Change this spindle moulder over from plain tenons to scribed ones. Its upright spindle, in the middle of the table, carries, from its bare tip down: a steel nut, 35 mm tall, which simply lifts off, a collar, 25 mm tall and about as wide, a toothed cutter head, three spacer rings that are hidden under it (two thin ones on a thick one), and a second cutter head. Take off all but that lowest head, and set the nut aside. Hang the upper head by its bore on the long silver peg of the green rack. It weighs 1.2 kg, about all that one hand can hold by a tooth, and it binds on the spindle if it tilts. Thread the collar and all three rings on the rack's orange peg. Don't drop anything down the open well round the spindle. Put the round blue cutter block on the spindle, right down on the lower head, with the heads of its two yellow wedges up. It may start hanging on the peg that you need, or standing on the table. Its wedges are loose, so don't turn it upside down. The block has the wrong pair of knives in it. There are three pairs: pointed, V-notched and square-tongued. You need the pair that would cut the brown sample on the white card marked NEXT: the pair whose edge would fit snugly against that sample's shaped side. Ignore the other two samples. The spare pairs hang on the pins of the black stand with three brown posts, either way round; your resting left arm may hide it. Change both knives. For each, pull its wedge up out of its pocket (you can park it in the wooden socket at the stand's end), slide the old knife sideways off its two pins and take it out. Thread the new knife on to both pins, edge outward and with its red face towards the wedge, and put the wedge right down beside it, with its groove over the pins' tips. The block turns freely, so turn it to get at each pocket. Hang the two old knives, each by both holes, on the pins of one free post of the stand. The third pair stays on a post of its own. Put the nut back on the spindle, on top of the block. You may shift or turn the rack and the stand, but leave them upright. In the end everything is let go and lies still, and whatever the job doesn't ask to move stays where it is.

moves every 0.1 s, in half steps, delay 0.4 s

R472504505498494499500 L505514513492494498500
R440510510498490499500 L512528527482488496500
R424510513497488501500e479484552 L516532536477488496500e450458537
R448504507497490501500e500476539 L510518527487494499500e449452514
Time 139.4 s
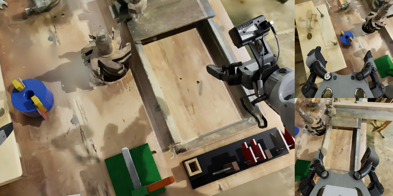C571 R549646328462559572589501546121e623656248 L413644286500561579600499501121e425651174

R456504511499492497460 L506520525487494500500
R442508515500490500460 L510528531481488498500
R424510513499486502460e466490540 L516530538479488497500e470462561
R450506508497492501471e487482534 L512516527488492497500e467458533
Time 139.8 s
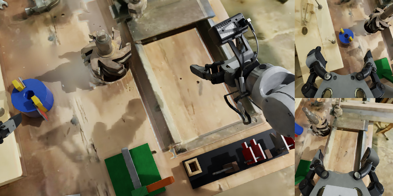C571 R538647330457560568586503551121e619655253 L415649291496569572599496509121e420647180

R452504509498492499482 L504516524486492498500
R441506513501490498493 L506524531480490495500
R424510512500486500500 L510528540478488494500e494472572
R448506507499490502500 L507516527488492497500e487466543
